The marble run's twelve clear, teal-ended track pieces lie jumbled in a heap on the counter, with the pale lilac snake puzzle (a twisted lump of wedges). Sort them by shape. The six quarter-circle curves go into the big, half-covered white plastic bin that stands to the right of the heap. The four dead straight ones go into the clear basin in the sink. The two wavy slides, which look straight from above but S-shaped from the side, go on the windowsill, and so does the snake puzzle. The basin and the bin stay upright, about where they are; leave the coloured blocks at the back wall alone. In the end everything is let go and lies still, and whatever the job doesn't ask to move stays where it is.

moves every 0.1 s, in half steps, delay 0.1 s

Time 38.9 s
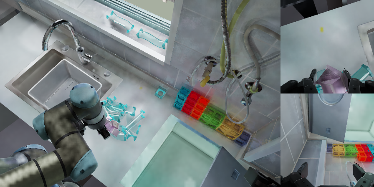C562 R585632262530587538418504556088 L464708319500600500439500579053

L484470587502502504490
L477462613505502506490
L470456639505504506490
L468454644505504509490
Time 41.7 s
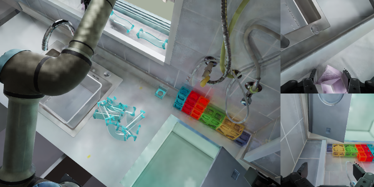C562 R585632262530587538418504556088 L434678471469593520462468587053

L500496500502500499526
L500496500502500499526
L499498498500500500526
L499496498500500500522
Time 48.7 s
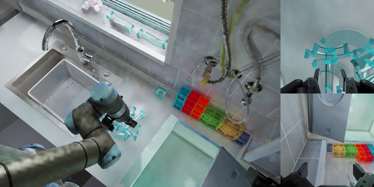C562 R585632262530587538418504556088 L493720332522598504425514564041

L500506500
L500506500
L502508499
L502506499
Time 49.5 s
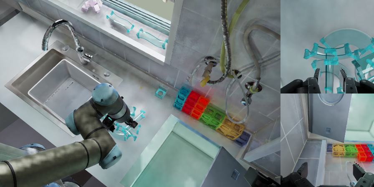C562 R585632262530587538418504556088 L493722332522598504425514564041

L500506500
L500506500
L500506500
L500506500
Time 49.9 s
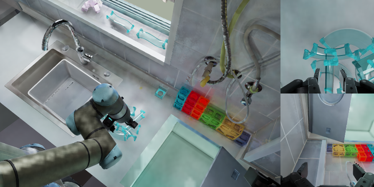C562 R585632262530587538418504556088 L493723332522598504425514564041

L502506499
L502508499
L502508499
L500506500
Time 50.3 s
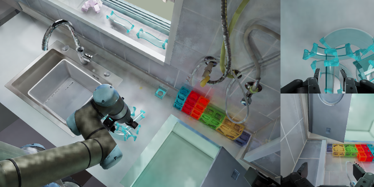C562 R585632262530587538418504556088 L494724332522598504425514564041

L500504500
L500504500
L500506500
L500508500
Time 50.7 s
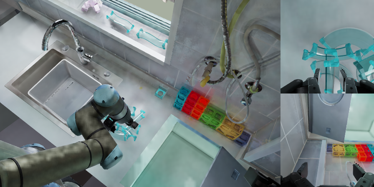C562 R585632262530587538418504556088 L494725332522598504425514564041

L500508500
L500506500
L500506500
L500504500
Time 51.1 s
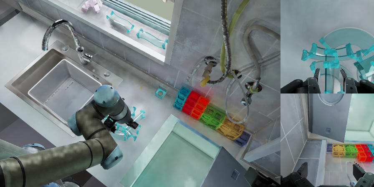C562 R585632262530587538418504556088 L494726332522598504425514564041

hold
hold
hold
hold
L500502500500500500460
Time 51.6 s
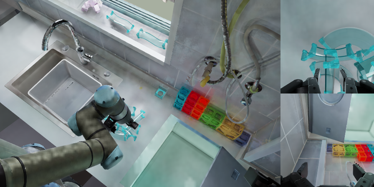C562 R585632262530587538418504556088 L494726332522598504425514564041

L500500500500500500460
L500500500500500500460
L500498500500500500473
L500498500500500500488
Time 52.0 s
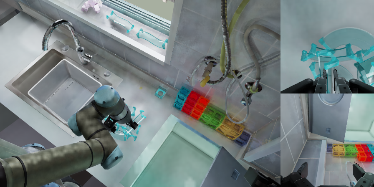C562 R585632262530587538418504556088 L494726332522598504425514564010

L500498500500500500490
L502498499500500500490
L502498499500500500490
L500484500
L498470501
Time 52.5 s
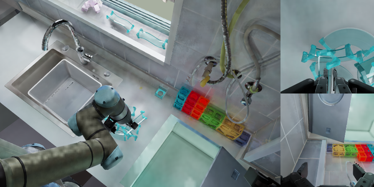C562 R585632262530587538418504556088 L494726332521598504425514564010

L498446501
L498434501
L499408503
L499392503
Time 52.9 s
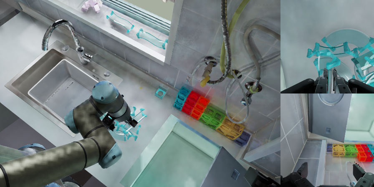C562 R585632262530587538418504556088 L493715332521598504425514564010

L501404502
L500428500
L500466500
L501484502
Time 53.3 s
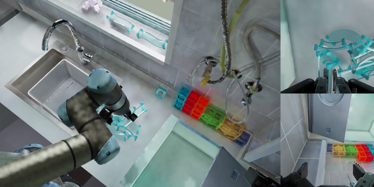C562 R585632262530587538418504556088 L493700332521598504425514564010

hold
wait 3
L484496517501502497490
L469496532
L437498561502508499490
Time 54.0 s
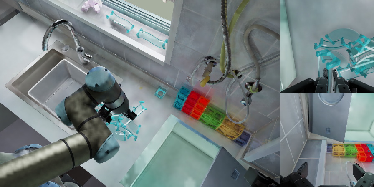C562 R585632262530587538418504556088 L491700335523597504425514565010

L418500578504512498490
L391510589505516497490
L383518587505518497490
L373530581505520497490
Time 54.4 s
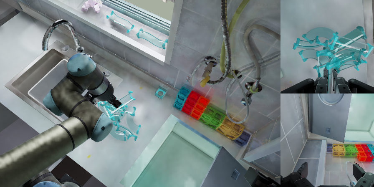C562 R585632262530587538418504556088 L473701349524597505432513572010

L372536574507522496490
L369546564507524496490
L368550558507526496490
L368558554509526495490
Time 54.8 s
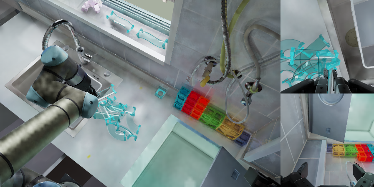C562 R585632262530587538418504556088 L449709362527596505444511582010

L370564553509526495490
L379574553509526495490
L384580555509526495490
L398590556509524495490
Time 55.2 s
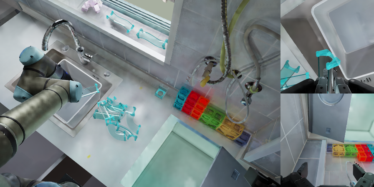C562 R585632262530587538418504556088 L426722372531595506459508591010

L407596559509524495490
L424606563507522496490
L432612564507520496490
L446620566507518496490
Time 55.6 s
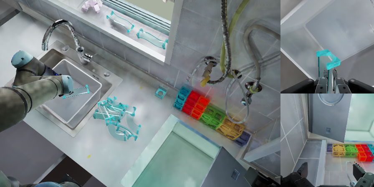C562 R585632262530587538418504556088 L411740384534594506472504596010

L451626567508518498490
L459630566508518498490
L462630562505516497490
L475612540504508498490
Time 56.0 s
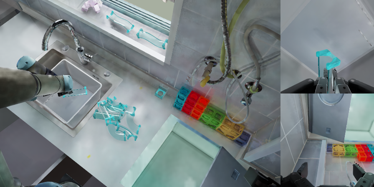C562 R585632262530587538418504556088 L403764396536593507483499599010

L486596521
L496562502
L498544501
L499518498
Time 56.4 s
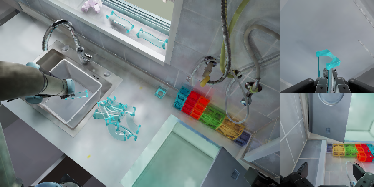C562 R585632262530587538418504556088 L401777398536593507484498599010

L500510500
L500502500500502500540
L500500500500502500540
L499500498500502500540
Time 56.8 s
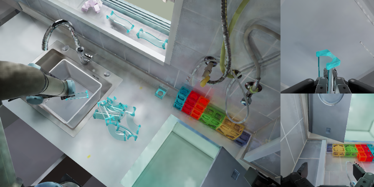C562 R585632262530587538418504556088 L401778398536593507485498599019

L501500497499500498531
L499500498500500500520
L500500500500500500508
L500502500
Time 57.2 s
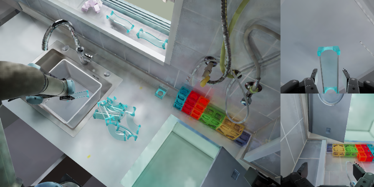C562 R585632262530587538418504556088 L401778398537593507485498599050

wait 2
L498486496
L496472497
L497438490
L499418485
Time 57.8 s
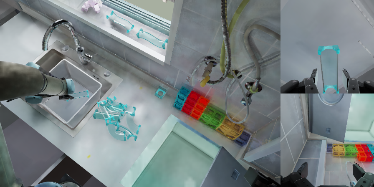C562 R585632262530587538418504556088 L401774398537593507485498599050

L524402459499500503500
L548400440
L572398425498500505500
L578398424500500504500
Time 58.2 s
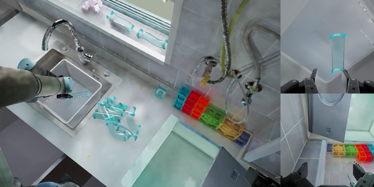C562 R585632262530587538418504556088 L408756388535593507485499599050

L589402423499502507500
L592406426499502507500
L600410431499502507500
L603412434499502507500
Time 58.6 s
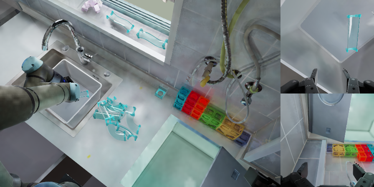C562 R585632262530587538418504556088 L424738375531595506486499599050

L610414437499502507500
L610416439500502509500
L613420440499502507500
L615422439499502507500
